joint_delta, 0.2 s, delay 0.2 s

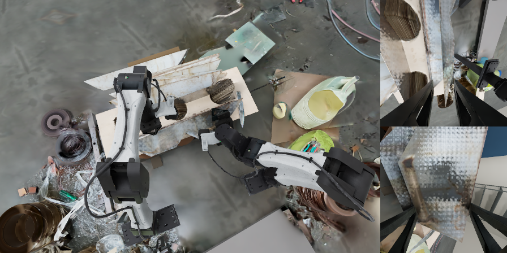R joints 38 71 19 9 27 -64, 278 -126 63, 80 5 -60, 60 -1 80, 95. L joints -21 119 110 -95 4 68, 316 113 142, -24 1 -97, -97 -2 24, 40. Camera 81 58 892, 25 -9 -96, -36 -93 0

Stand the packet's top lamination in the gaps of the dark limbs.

R552517410722612464475 L503508487505508505499
